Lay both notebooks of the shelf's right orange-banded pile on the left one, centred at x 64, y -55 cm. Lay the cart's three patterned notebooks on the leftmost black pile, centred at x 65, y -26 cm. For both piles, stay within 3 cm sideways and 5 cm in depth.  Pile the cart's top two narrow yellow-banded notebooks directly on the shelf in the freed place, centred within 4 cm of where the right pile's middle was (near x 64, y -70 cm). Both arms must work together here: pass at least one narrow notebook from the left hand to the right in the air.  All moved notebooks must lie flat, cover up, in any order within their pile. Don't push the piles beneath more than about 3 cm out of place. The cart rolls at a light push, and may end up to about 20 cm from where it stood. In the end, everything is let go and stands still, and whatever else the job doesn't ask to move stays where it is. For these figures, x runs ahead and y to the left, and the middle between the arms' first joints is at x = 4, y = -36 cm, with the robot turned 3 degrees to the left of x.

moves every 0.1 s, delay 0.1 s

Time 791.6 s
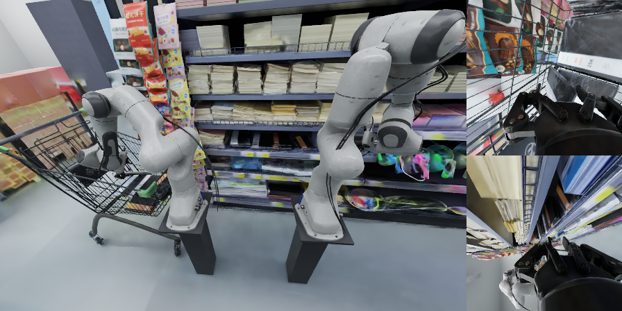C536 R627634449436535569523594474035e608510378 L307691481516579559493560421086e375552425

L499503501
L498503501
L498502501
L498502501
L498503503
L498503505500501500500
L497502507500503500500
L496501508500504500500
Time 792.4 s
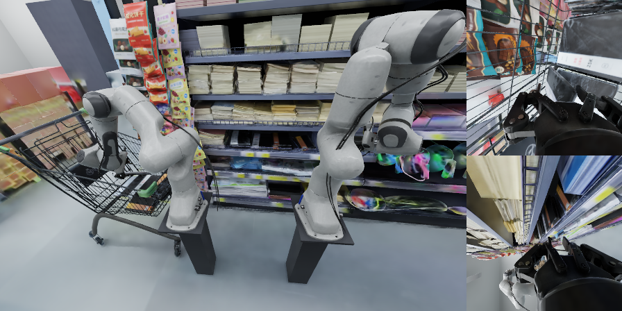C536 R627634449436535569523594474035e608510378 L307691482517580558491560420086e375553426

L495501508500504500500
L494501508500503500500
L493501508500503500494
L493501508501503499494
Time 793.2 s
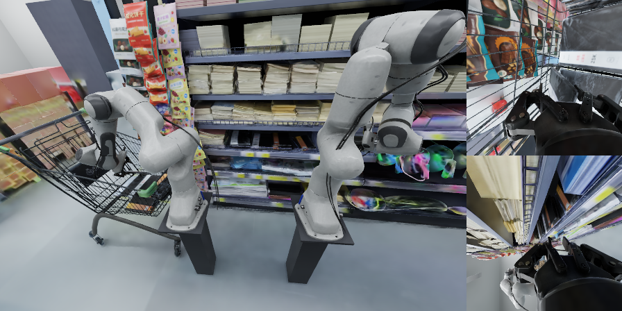C536 R627634449436535569523594474035e608510378 L306691485522579557483560422077e374555427

L491499508500502499493
L491498511501502499495
L492497511
L492496512
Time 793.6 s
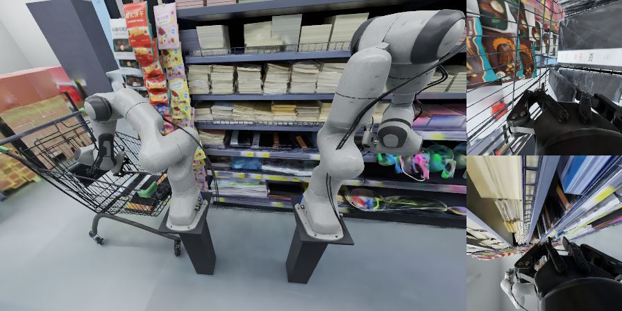C536 R627634449436535569523594474035e608510378 L305691484524580555481559422070e374557427

L493496512
L494496512
L494495512
L495495511
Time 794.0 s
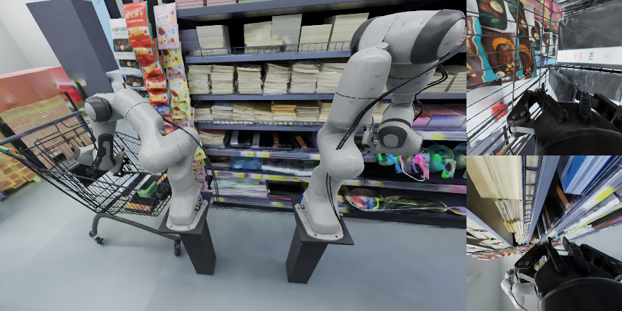C536 R627634449436535569523594474035e608510378 L304691485524580555481559422070e373558427

L495495511
L496495511
L496495511
L497495510
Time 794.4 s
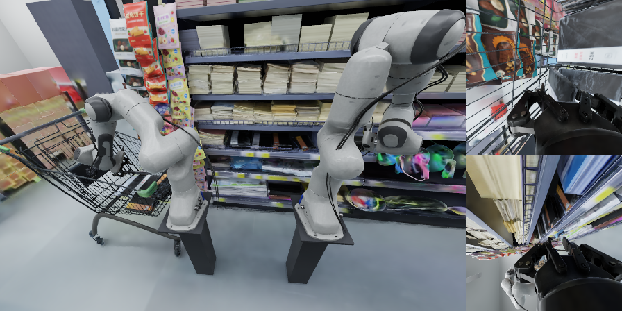C536 R627634449436535569523594474035e608510378 L304691485524580555481559422070e373558427

L497495509
L497495508
L497496508
L498496507
L498496507
L498496507
L498496507
L498496507
L498496507
L498496507
L498496507
L498496507
L498495508502500500488
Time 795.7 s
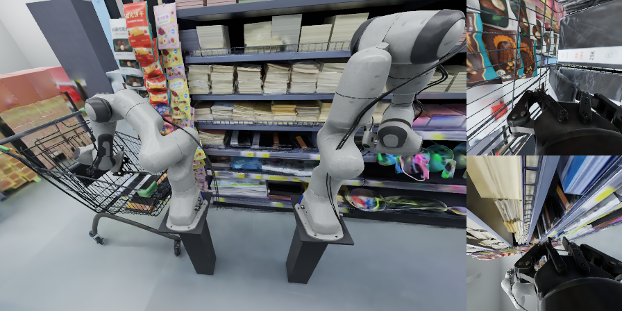C536 R627634449436535569523594474035e608510378 L304691486524580555481560422070e373558427

L498493509502501499488
L497492510503501499490
L498491512504501499500
L498491510503501499490
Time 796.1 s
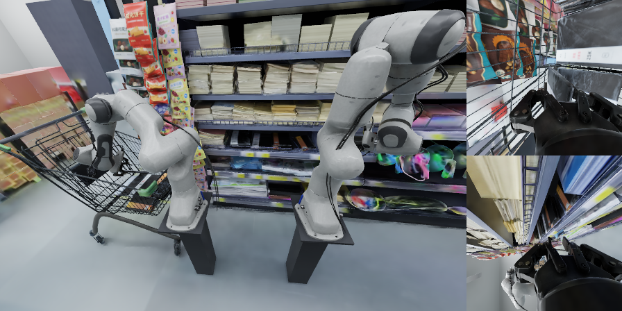C536 R627634449436535569523594474035e608510378 L303691486525580555481560422057e373559427

L498491508503500499491
L498490507504500499488
L499489508504499499494
L498489507504499499489
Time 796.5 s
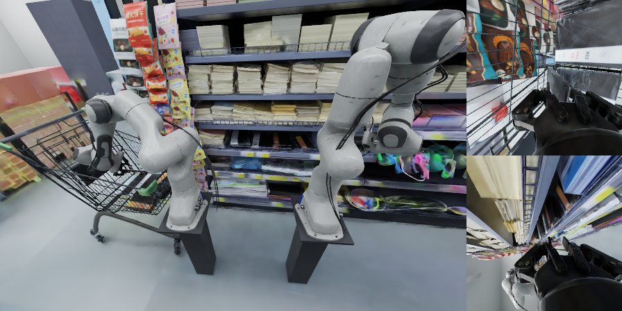C536 R627634449436535569523594474035e608510378 L303692485526579555480560422042e372560427

L499489508504499499494
L499488508504499499483
L499487509504500499487
L499487509504500499467
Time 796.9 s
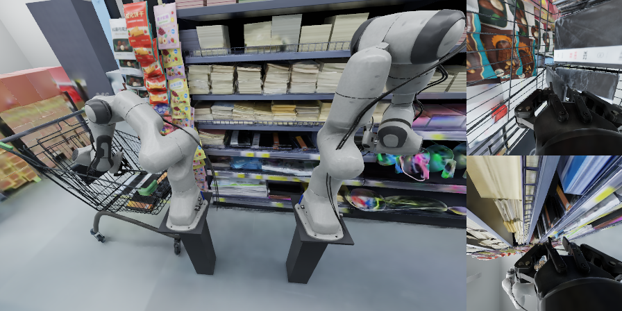C536 R627634449436535569523594474035e608510378 L302693484526580555481560422024e372560427

L500484512504500500476
L500484513504500500477
L501483515504500500482
L501484514504500500482
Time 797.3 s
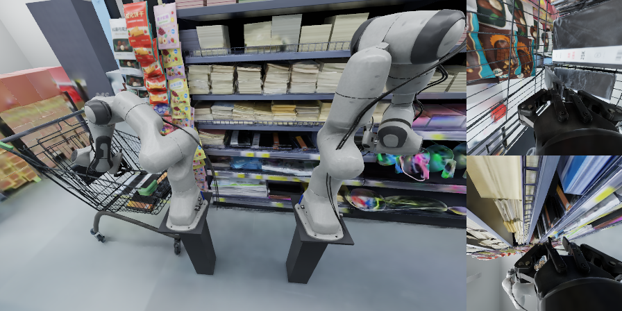C536 R627634449436535569523594474035e608510378 L302693484526579555482560422018e372561426

L501484514504500500482
L501484514504500500490
L501484514504500500490
L501484514504500500490
L501484514504500500490
L501484514504500500490
L501484514504500500490
L501484514504500500490
L501484514504500500490
L501484514504500500490
L500500500500500500490
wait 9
L501499499
L502497497
L503496496
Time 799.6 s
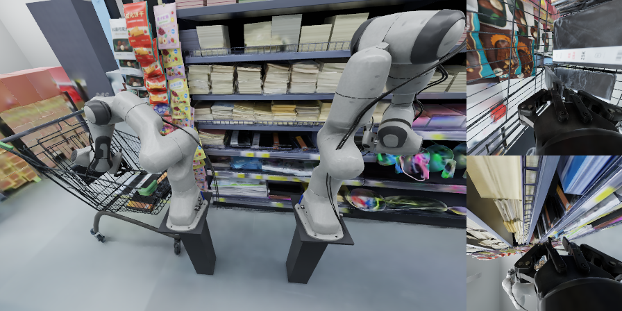C536 R627634449436535569523594474035e608510378 L302692484526579555482560422018e372559426

L504494494
L505491492
L506489490
L506485487
L506481485
L506477482
L506473480
L505469478
L505473474499499500485
L507482474499499499486
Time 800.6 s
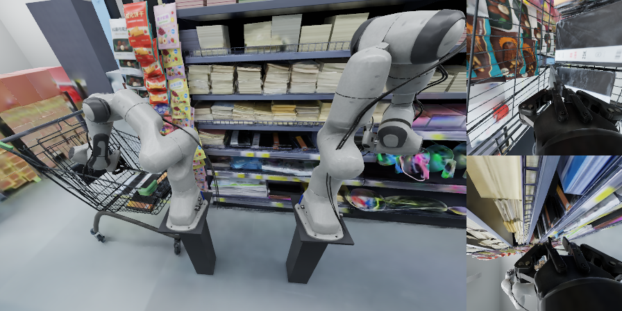C536 R627634449436535569523594474035e608510378 L301686482526579555480560423014e372557425

L508488478499499499486
L510492482
L510494484
L509494485
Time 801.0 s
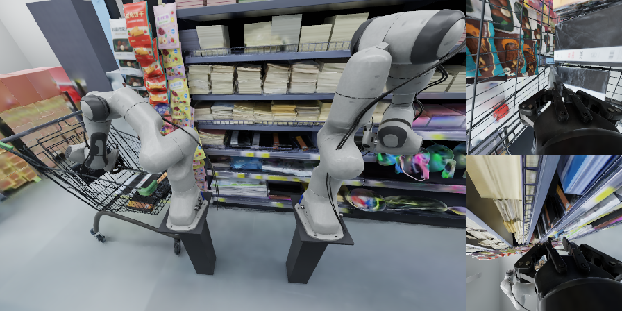C536 R627634449436535569523594474035e608510378 L301685481526579555480560423014e373555424

L509494485
L508494487
L507495490
L506498494
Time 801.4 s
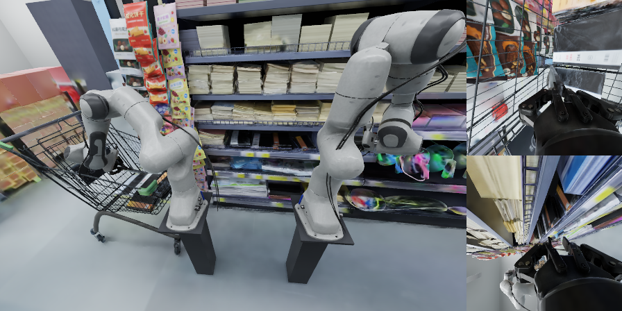C536 R627634449436535569523594474035e608510378 L302683477526579555482560422014e374553423

L504500498
L502502501
L499503502
L498502503
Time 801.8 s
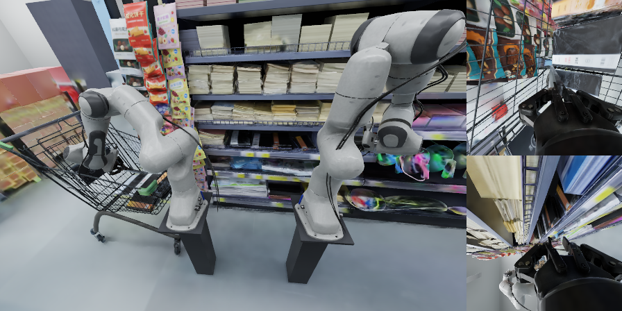C536 R627634449436535569523594474035e608510378 L304683477527579555482560422014e374551423

L497502502
L497502502
L497502501
L497502501
L497502501
L497502501
L497488492
L498473483
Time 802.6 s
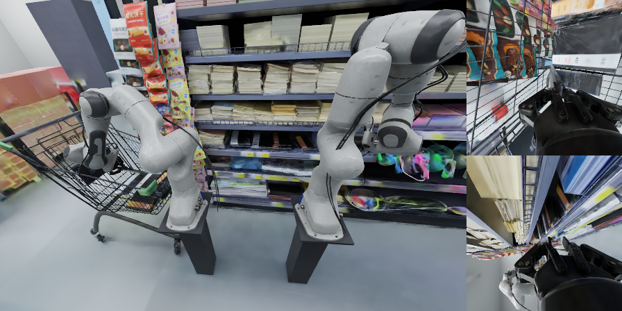C536 R627634449436535569523594474035e608510378 L304683477527580554481560422014e375550423

L500453484
L505435487500499501490
L511424500496498502490
L517419510492496503490
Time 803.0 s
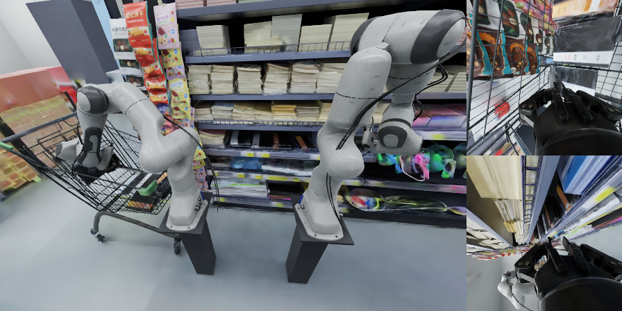C536 R627634449436535569523594474035e608510378 L300670474523580556480560422014e379544421

L520429515491495503490
L519441515490494504490
L516454511490493505490
L513461507490493505490
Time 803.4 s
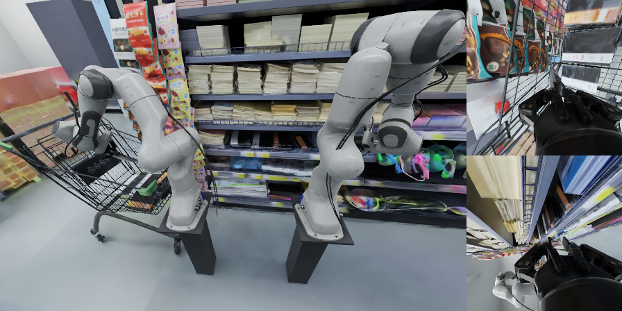C536 R627634449436535569523594474035e608510378 L303650481518584551480554418014e389532420

L511452507488492506490
L510439508487492507490
L512426499487492507490
L514419488489493506490
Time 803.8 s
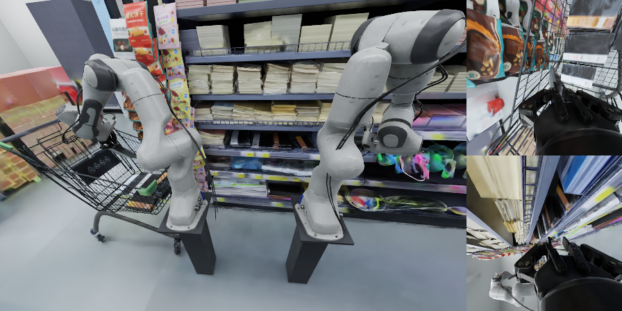C536 R627634449436535569523594474035e608510378 L306632485510591541481542411014e400523417

L519422470491494505490
L523427456492495503490
L531435447493496501490
L536439444493496500490
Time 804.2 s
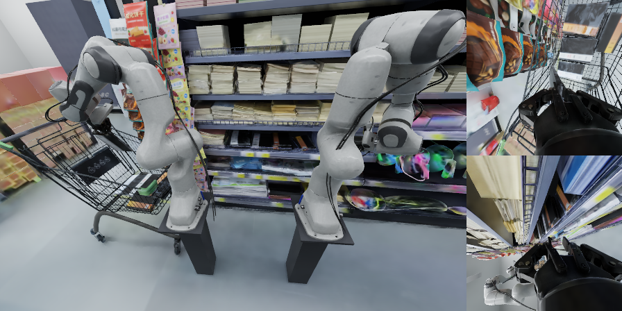C536 R627634449436535569523594474035e608510378 L308614476506594535481535408014e410516407

L544444446493496500490
L550448449492497500490
L555460464492498501490
L557472477492498502490
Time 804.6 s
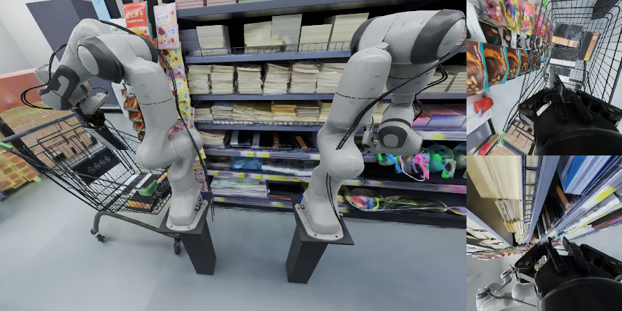C536 R627634449436535569523594474035e608510378 L319599461506596528482528406014e421510392

L558481488492499503490
L546488495493499503490
L544490499493499504490
L543491500493499504490
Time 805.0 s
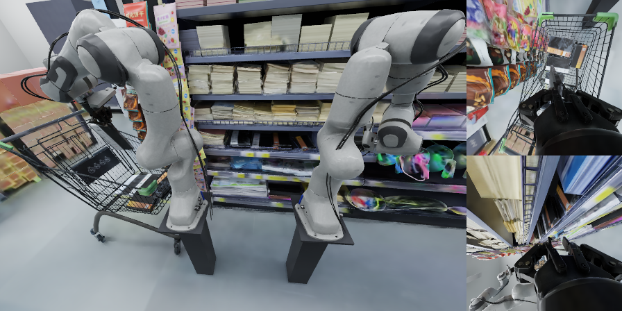C536 R627634449436535569523594474035e608510378 L334595458506597522481522404014e430508381

L547491501492500504490
L538490500494499504490
L538490500494499505490
L540490500494500505490
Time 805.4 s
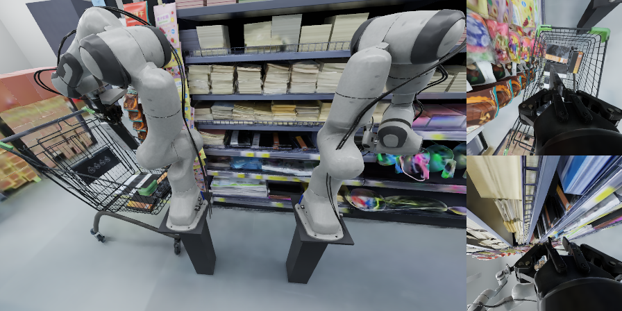C536 R627634449436535569523594474035e608510378 L346595459506599516479517404014e436508376

L545490501493500505490
L537490501494500505490
L537491501494499506490
L538491500494499506490
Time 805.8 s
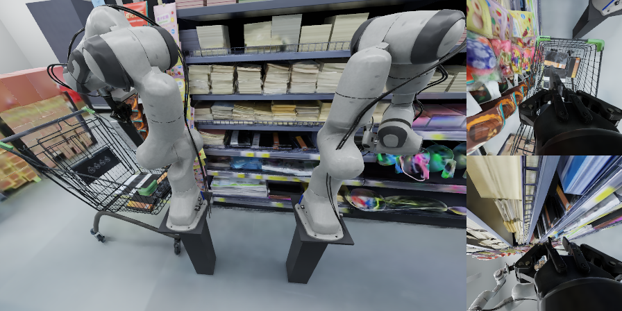C536 R627634449436535569523594474035e608510378 L359594461506599511476512404014e441509371

L543492500494499506490
L533492500495499506490
L532492499496499506490
L530492498497498506490
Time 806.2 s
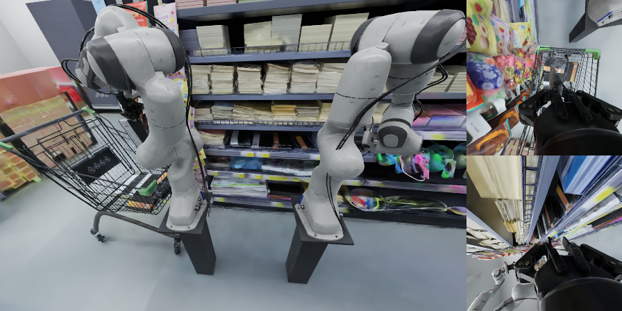C536 R627634449436535569523594474035e608510378 L371594462506600506474507404014e446510367

L534493498497498505490
L537493499497498506490
L541493499498498505490
L544493499499497505490
